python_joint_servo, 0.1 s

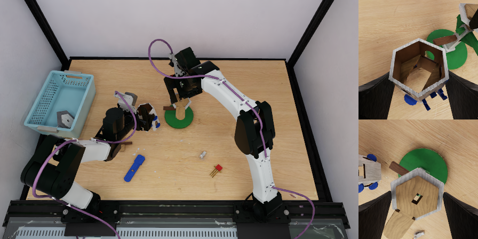R joints 33 126 115 -49 -5 8, 426 -12 137, 37 35 -86, 47 -87 -15, 78. L joints -21 89 26 46 7 -13, 364 131 107, 84 -46 -29, -40 -89 24, 70. Camera -152 0 963, 50 -1 -87, 0 -100 1
right.servo_j([0.570, 2.204, 2.010, -0.863, -0.094, 0.131])
right.gripper.move(0.078)
left.servo_j([-0.374, 1.558, 0.458, 0.807, 0.123, -0.234])
left.gripper.move(0.070)

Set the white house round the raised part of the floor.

right.servo_j([0.574, 2.227, 2.022, -0.864, -0.088, 0.139])
right.gripper.move(0.036)
left.servo_j([-0.374, 1.558, 0.458, 0.805, 0.123, -0.234])
left.gripper.move(0.029)
